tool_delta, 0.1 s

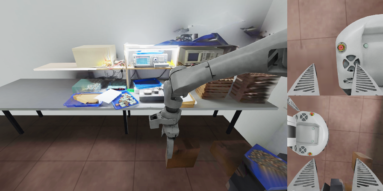R 119 536 404, 0 100 0, -9 0 100, 119. L -247 905 41, -5 99 10, 100 6 -7, 119. Base. Camera 675, 0 50 87, 100 0 0

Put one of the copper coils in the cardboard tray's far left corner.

R500500500 L500500500500500500499 B510503500
